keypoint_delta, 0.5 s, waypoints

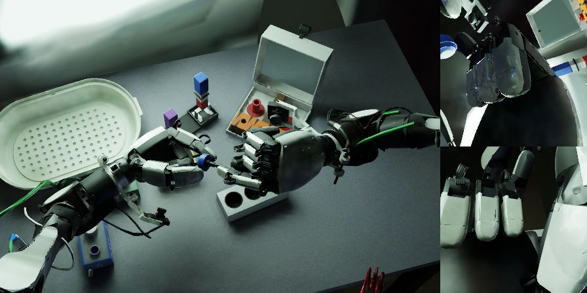R 17 793 413, -71 66 -23, 46 68 57, 29, tips 42 100 68, 45 45 74, 24 75 5, 38 73 -10, 51 70 -25. L -28 808 424, 70 -69 -17, 45 24 86, 26, tips 35 -94 74, 37 -42 77, 22 -73 12, 37 -72 -1, 51 -71 -14. Camera 1008, 0 87 50, 100 0 0

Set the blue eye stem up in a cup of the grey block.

R483505507503503500499497495t500501500i500499500 L500500500493496486507504514t500500500i500500500
